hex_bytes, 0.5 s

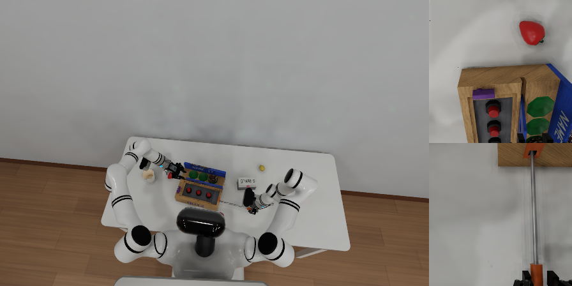R 222 1350 374, -20 98 5, 25 0 97, 26. L -163 1223 526, 51 86 -2, 25 -12 96, 27. Camera 1396, 1 86 51, 100 -1 0

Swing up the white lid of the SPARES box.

7E584B64870D9B0A0094B8008008008008008008B6
